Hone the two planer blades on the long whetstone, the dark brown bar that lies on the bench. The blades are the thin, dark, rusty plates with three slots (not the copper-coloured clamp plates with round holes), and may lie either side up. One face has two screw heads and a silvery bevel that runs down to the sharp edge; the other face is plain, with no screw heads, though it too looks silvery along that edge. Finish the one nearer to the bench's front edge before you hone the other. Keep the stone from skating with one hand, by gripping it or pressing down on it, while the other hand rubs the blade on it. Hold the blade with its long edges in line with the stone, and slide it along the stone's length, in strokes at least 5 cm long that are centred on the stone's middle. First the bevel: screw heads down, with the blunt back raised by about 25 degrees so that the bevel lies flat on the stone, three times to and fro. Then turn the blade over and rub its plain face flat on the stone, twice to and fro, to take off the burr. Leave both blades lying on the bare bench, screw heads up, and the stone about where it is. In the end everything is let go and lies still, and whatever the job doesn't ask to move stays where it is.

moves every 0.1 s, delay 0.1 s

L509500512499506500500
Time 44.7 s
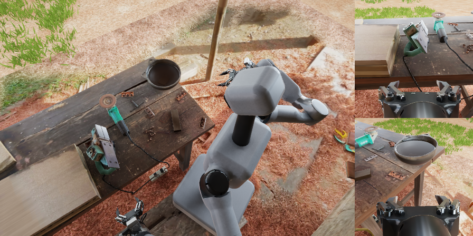C559 R568776483422560517521500598088e680741397 L441773294454561565582502557088e563735219

L519500524498512501500
L520500527497513501500e492477495
L520501527497513501500e490473494
L523502529496514501500
L521501527497513500500
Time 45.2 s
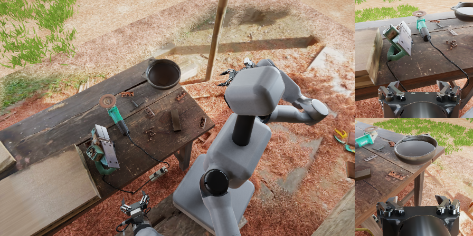C559 R568776483422560517521500598088e680741397 L449773305466563570591505540088e559728217

L521500527498513500500
L521501528498514501500e481485496
L520501526498513501500e482484497
L521502526497513500500
L523502529497514500500
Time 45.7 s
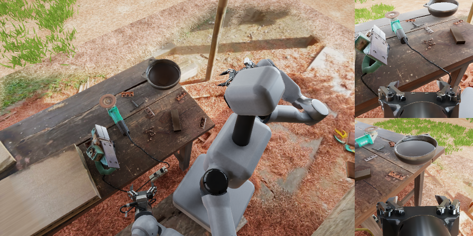C559 R568776483422560517521500598088e680741397 L460774319484566573598506516088e549723215

L521501526498513500500
L520502526498514500500
L521502528498515501500
L520502526498513500500
L521502525498513500500
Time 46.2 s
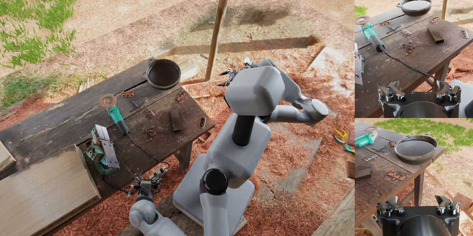C559 R568776483422560517521500598088e680741397 L470775332499568573600507494088e537721215

L522503527498514500500
L520502525499513500500
L520503525498513499500
L522504527498515499500
L520504524498513500500
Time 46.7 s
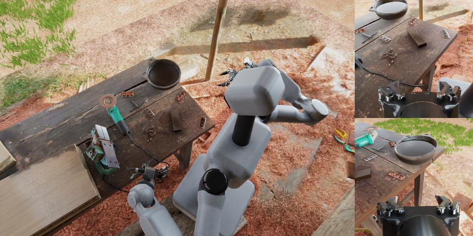C559 R568776483422560517521500598088e680741397 L480776345516570569596506472088e519721217

L519504524499513500500
L521505527499514499500
L519505524499513499500
L519506524499513499500
L521506526498514499500
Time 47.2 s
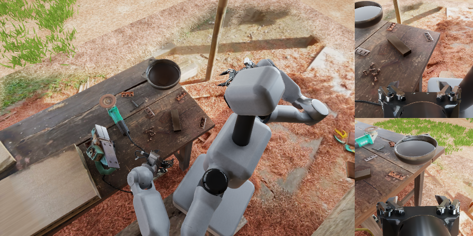C559 R568776483422560517521500598088e680741397 L490778357532571562587504450088e497720225

L519506523498513499500
L518506523499513499500
L520507526499514499500
L519507523499513499500
L519507523499513499500
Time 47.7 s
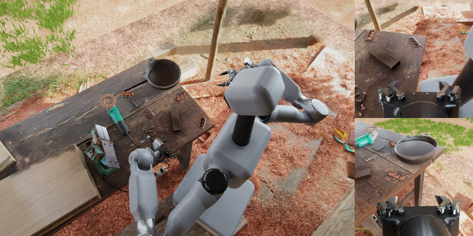C559 R568776483422560517521500598088e680741397 L501781371548572550571502429088e475720243

L520508526499514498500
L518508524499513498500
L517509523499513499500
L519509526499514499500
L518508523500512499500e480497547
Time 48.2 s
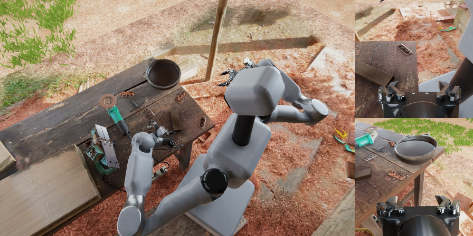C559 R568776483422560517521500598088e680741397 L511784383560571536552500414088e461720265

L518509524500512498500e483497548
L519509526499514498500
L517508524499513499500
L516509524500512499500
L518510526500513499500
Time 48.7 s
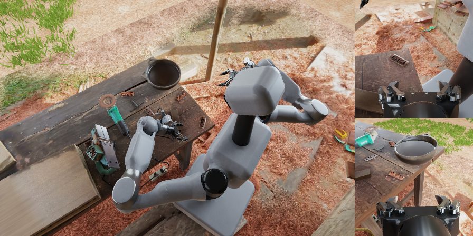C559 R568776483422560517521500598088e680741397 L520787395568570522531499405088e453721291

L518510524500512499500
L517510524500512498500
L518511526500514498500e505498558
L517511524500512499500e507494553
L515510525500512500500
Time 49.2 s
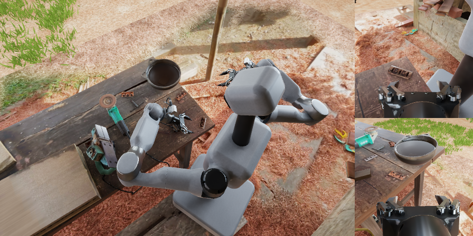C559 R568776483422560517521500598088e680741397 L530792407574567505508499400088e454723317

L516511527500513499500
L517510525501512498500
L514510523501510498500e518499545
L513508522501510499500e519495542
L510508518500509500500
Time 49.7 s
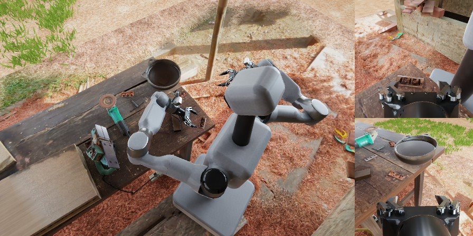C559 R568776483422560517521500598088e680741397 L538796418575565490487501401088e460724339

L508506515500507500500
L506506512500505499500
L506506506e508495513
L505507502e504492506
L502508498
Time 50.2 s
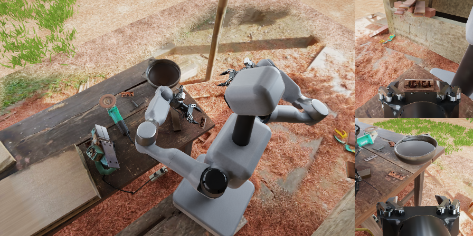C559 R568776483422560517521500598088e680741397 L541799423575565485479501402088e466724350

L503506498
L504505498
L504506498
L504506498
L504506498
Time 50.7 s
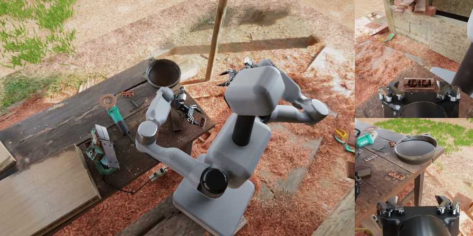C559 R568776483422560517521500598088e680741397 L543801422575565485480501402088e467723350

L503504498e501496502
L501502499e501495501
hold
hold
hold
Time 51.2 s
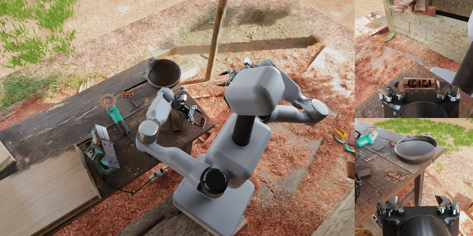C559 R568776483422560517521500598088e680741397 L543802422575565485479501402088e467723351

hold
L502505498
L504508497
L505510495500501501500
L504509496
L504506497500502500500
L503506498
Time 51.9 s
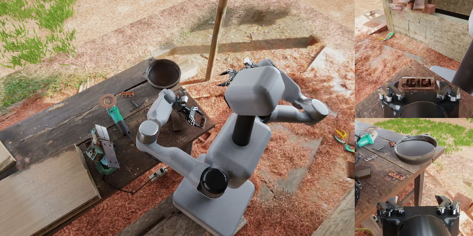C559 R568776483422560517521500598088e680741397 L544805421574566484478501402088e467724351

L504504500
L504504500
L504504500
L504503499
L503501500
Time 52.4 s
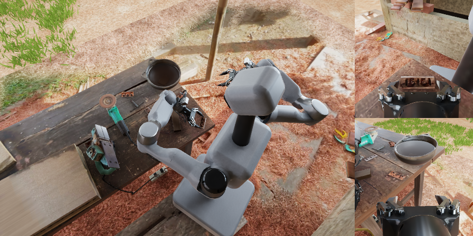C559 R568776483422560517521500598088e680741397 L546808420574565483477501403088e467728351

hold
hold
hold
hold
L500500500500500500473
L500500500500500500473
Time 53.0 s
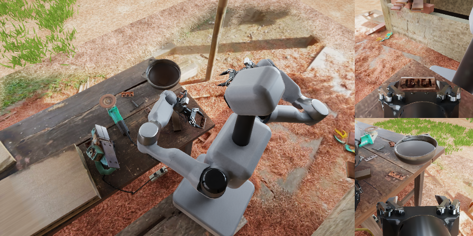C559 R568776483422560517521500598088e680741397 L546808420574565483477501403083e467728351

L500500500500500500480
L500500500500500500480
L500500500500500500480
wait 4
L500494500
L500488500
L496483509507496499490
L492481517513492498490
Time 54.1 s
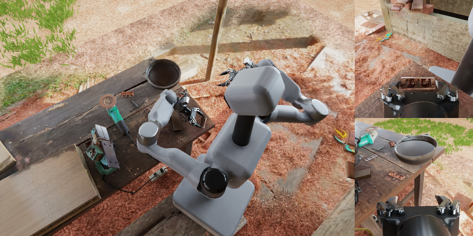C559 R568776483422560517521500598088e680741397 L546804422574565487479504402083e466727348

L489482518516490498490e482488470
L491483518517491498490e483491471
L491485517516492499490
L492486517516491498490
L492486518517491498490
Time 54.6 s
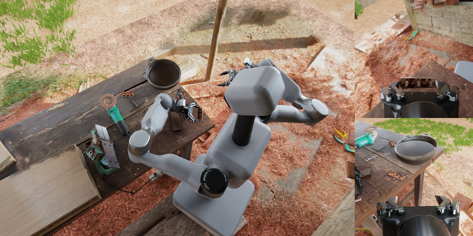C559 R568776483422560517521500598088e680741397 L541798432575564516495530405083e459724337

L492488517516491498490
L493489517516491497490
L493489517516491497490
L492489516516491498490e495503481
L493488517516492498490e496501485
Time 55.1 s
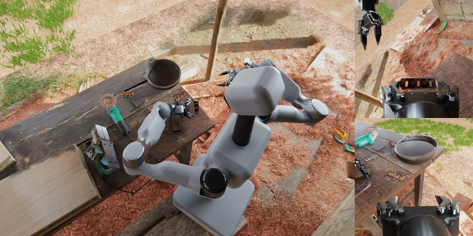C559 R568776483422560517521500598088e680741397 L536792443571552547512557418083e455727325

L496495507524506510490
L499500500532519522490
L502500498535523526490
L500499499535523526490
L501498499535523526490e500492502
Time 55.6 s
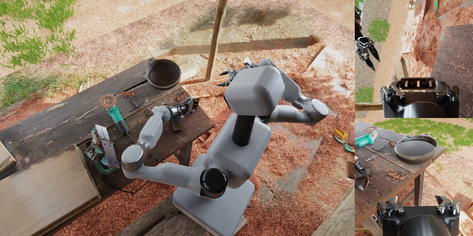C559 R568776483422560517521500598088e680741397 L534791445569546556475588460083e454727322

L499498500535522526490e500486504
L499500499535523528490
L500501498535523528490
L500499499535523527490
L501499499535523527490e502483507
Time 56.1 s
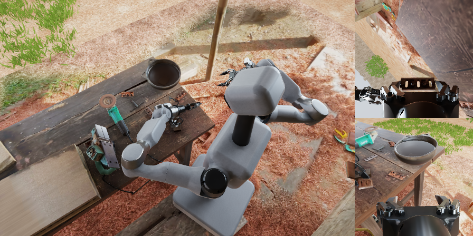C559 R568776483422560517521500598088e680741397 L534791446569545556431563535083e455724323

L501500499535523527490e502481508
L500502498534523528490
L498514501522515515490
L497522504510507503490
L495528504505503500490
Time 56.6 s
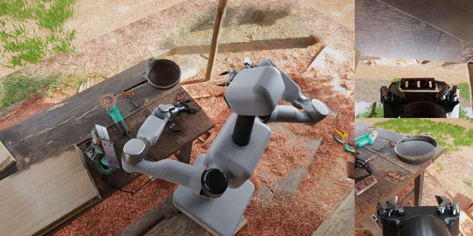C559 R568776483422560517521500598088e680741397 L533795447572541555438504578083e456721327

L497522504504503500490
L497516504503502500490
L497514503502502500490
L498508501
L499507500e502498505
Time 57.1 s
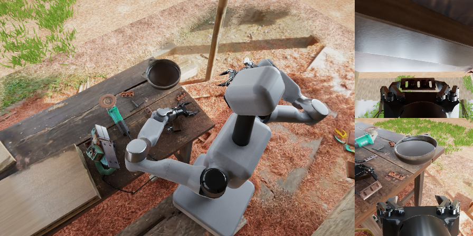C559 R568776483422560517521500598088e680741397 L532802448574538555441500581083e457728330

L500507499e501496505
L499508499
L499506500
L499503501
L500504500
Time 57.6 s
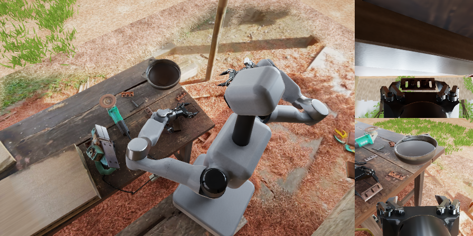C559 R568776483422560517521500598088e680741397 L532805448574538555441499581083e457728331

L500505499
L500506499
L500505499
L500502500
hold
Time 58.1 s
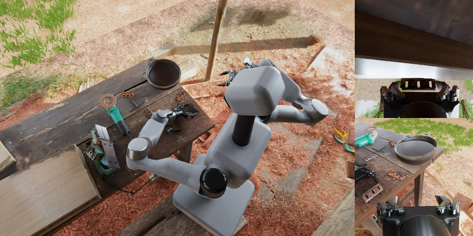C559 R568776483422560517521500598088e680741398 L532806448574538555441499581083e458729332

hold
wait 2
R496501496500497499500 L499501499500500500514
R491502492500494498500 L499501499500500500506
R489502490501492497500e504473514 L500500500500500500505
R489502490501492497500e504467515
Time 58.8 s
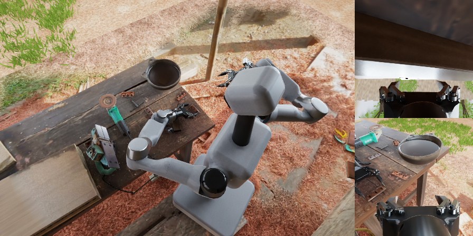C559 R565776480422561513516499599088e680739400 L532806448575538554441499581086e458729332

R492504491500494496500
R491503492500494497500
R490503490501493497500
R489503490501492497500e499476515
R489502489500492497500e498472516
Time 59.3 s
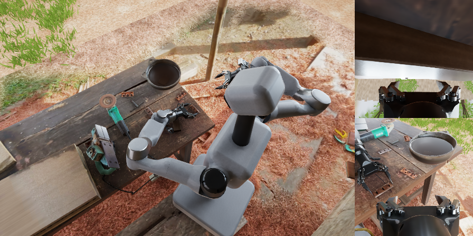C559 R560777475424565503502497600088e680729408 L532806448575538554441499581087e458729332

R492504491500494497500 Le501495503
R492504492501494498500 L499497499e500492502
R490504491501493498500 L498494499
R489504489500492497500e495486517 L498491499
R489504490500492497500e494485518 L497491498
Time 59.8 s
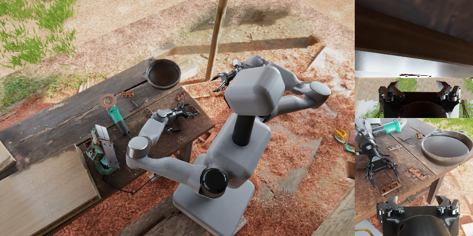C559 R556779471427568496491497600088e679723414 L532805448575539554441499581087e458727332

R491505491500494497500 L497491498
R492506492501494497500 L496491495500497500500
R491506491501494497500 L494492491500494501500
R490506490500493498500 L494492487500493501500
R490506490500493498500 L495493485500494501500
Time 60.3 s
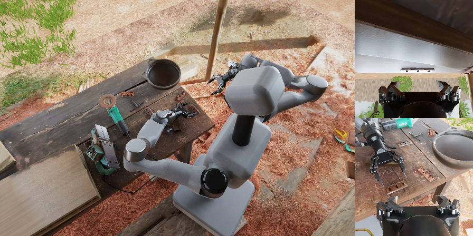C559 R551781467431572488480496598088e676719422 L530801446571539559436499577087e456723327

R491507492500493497500 L495493485500494501500
R494505494500495498500 L497495489499495500500
R494505495501496498500 L497495489499496500500
R492507493501495498500 L495494488500494501500
R490508491500493498500 L493493486500493501500
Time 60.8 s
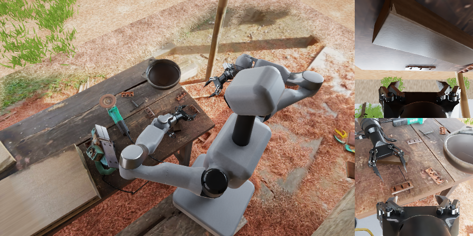C559 R547784463435574482470497595088e673718429 L527799441564540566429498570087e454720318

R491509491500493497500 L496493485499494501500
R492509492500494497500e491505516 L495493486499494501500e498488483
R494507493500495498500e493506511 L497494490500495501500
R493506494500495499500 L497495489500496501500
R492508494501495498500 L496494488500495500500
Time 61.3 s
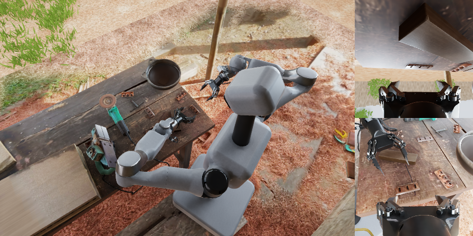C559 R543788458441577475459498591088e668719437 L524795435555542572421497561087e452715309

R491509493501494498500 L494494487499494501500
R492510492500494497500 L495494487499494501500
R492510492500494497500 L495492488500494501500
R493509493500495498500 L496494488500494500500
R493509493500495498500 L496494488499495500500
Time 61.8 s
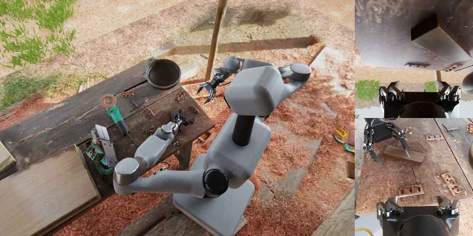C559 R539792455447579470450499586088e662719444 L521792430546543578415496552087e452712300

R493510493500495498500 L496495488499495501500
R492511492500494497500 L495493489500494501500
R493511493500494497500 L496494487500494501500
R492510493500494498500 L495494487500494501500
R493510493500495498500 L496494488499494501500
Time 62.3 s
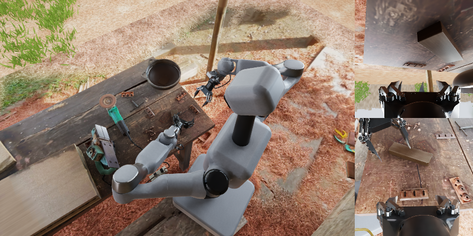C559 R535797451453581466441500581088e656719451 L518790425536544582410495543087e453711293

R494512494500497498500 L498496493494490489500
R495514496 L501497497490487477500
R496515497 L501498500490485472500
R498511497 L500499500493489480500
R499505498 L500499500489485473500
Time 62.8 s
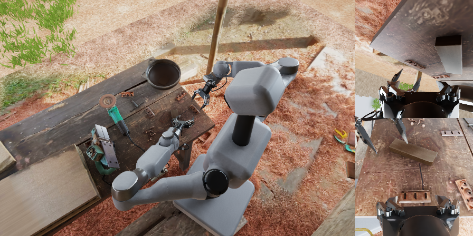C559 R532803449455582465439501579088e652719454 L518789422534545583407529522087e453715288

L499498501483478461500
L500498500482475455500
L500498500482475455500
L500499500482475455500
L500497501482475456500e501511495
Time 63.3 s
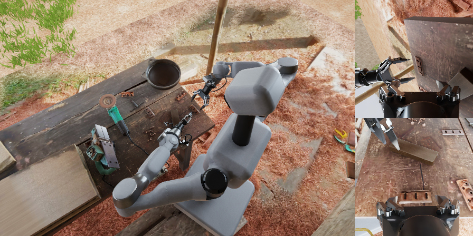C559 R532803449455582465439501579088e651719455 L519789422533545583450583475087e454723284

L499498501481475456500e501507497
L499498501482475456500
L499498501482474456500
L499499500481475455500e501508496
L500497500482475455500e501503498
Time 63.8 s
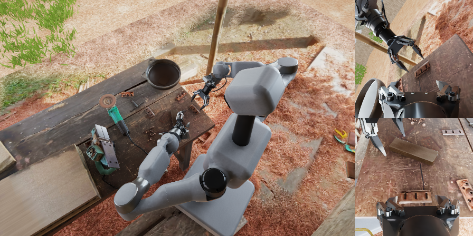C559 R532803449455582465439501579088e651719455 L519788423533546582542571443087e455730281

L496500501481475457500
L499500500481475456500
Re502505499 L498499501482474456500
Re502505499 L495501495490482475500e501495494
L494502489498490494500e499481492
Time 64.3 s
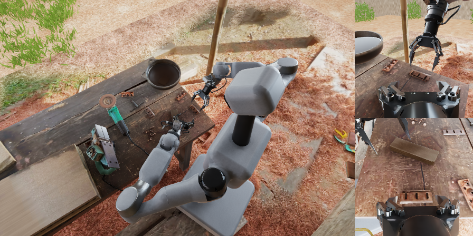C559 R532803448455582464439501579088e651720455 L517787423532546583594496467087e456735278

L493503485501493501500
L495504485501493500500
L495504486500493500500e502488491
L495504485500493500500e500483494
L494503485501493501500
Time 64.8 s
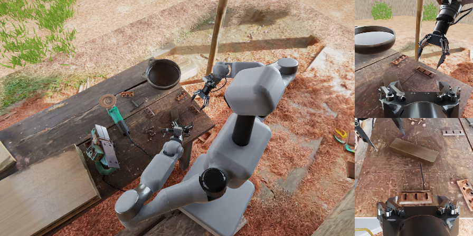C559 R532803448455582464439501579088e652720454 L514788418521545587598497478087e457730274

L494504485501493501500
L495504485500493500500e501491494
L496504486500493500500e500488498
L495504486500494501500
L496504486501494501500
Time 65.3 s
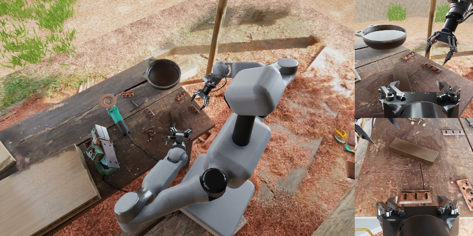C559 R532803448455582465439501579088e652720454 L510790411508544589600499492087e458725271

L494503486501492500500
L495504485500492499500e500493500
L496504486500493500500e498490503
L496504487500495501500
L497503488501495500500
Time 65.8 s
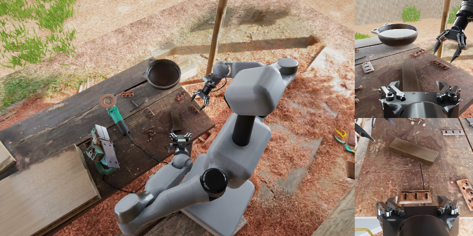C559 R532803448455582465439501579088e652720454 L506792405496543590600500504087e458724270

L495503489501494500500e499497502
L497503490500495500500e497495507
L499502492500497500500
L498501493500497500500
L497502493500496500500
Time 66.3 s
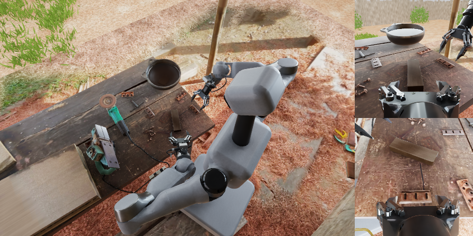C559 R532803448455582465439501579088e652720454 L504793400489542590599501512087e458724270

L498502493501496500500e497496508
L500502494e496493511
L501503499
L500502502
L499503504
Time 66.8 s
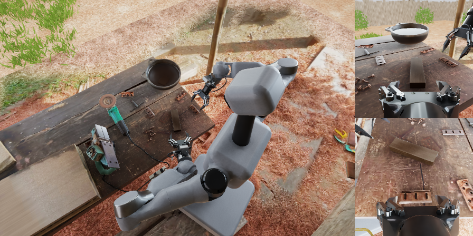C559 R532803448455582465439501579088e652720454 L503794398485541590599501516087e457723273

L499503504e496497513
L499503504e496496515
L499503503
L499504503
L498503504
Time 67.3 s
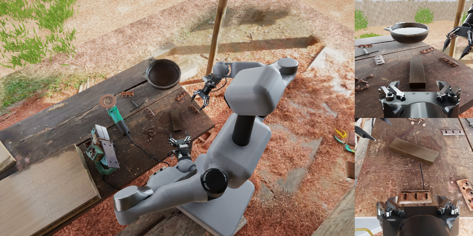C559 R532803448455582465439501579088e652720454 L503795400485541590599501516087e455722278

L499503504
L499502504e497497513
L500502503e497495513
hold
hold
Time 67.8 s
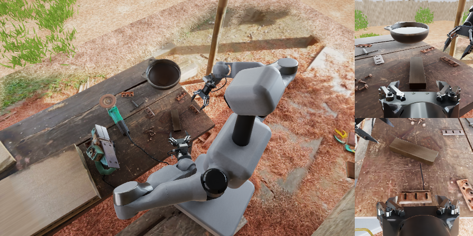C559 R532803448455582465439501579088e652720454 L503796402485541590599501516087e454722282

hold
hold
R500503500 L499504503
R500505499 L499507506
R500506499 L499508507
R500506499 L499506507
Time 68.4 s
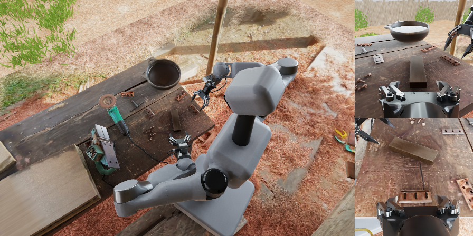C559 R532804449455582465440501580088e652720454 L502798403485541590599501516087e454722285

R500504499 L500504505e498498515
R500504499 L500503504e498497516
R500504499 L500505504
R500505498 L499506504
R499504498 L500505504
